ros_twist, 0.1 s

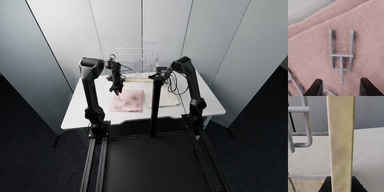R 474 -148 88, 91 -11 -41, -11 -99 1, 11. L 278 195 89, -8 3 -100, 81 -58 -8, 30. Camera -487 81 780, 71 -8 -70, -11 -99 0

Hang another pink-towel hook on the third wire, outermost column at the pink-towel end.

right_twist: {linear: {x: 0.000, y: 0.000, z: 0.000}, angular: {x: 0.00, y: 0.00, z: 0.00}}
right_gripper: {position: 0.000}
left_twist: {linear: {x: -0.009, y: 0.004, z: -0.072}, angular: {x: 0.00, y: 0.00, z: 0.00}}
left_gripper: {position: 0.031}
